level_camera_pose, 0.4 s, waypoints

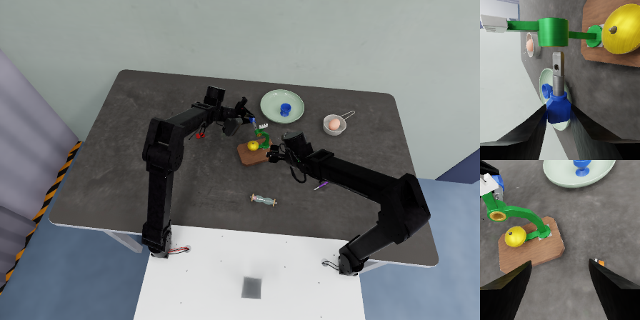R 170 812 519, -17 75 65, 98 21 1, 70. L 49 799 674, 82 50 26, -48 86 -15, 27. Camera 911, 1 86 52, 100 -1 0
R543703380483575565598521501070 L512700419582550526452586485027

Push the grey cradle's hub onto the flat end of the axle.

R563699371457565563590538522070 L512699419582550527452587486006
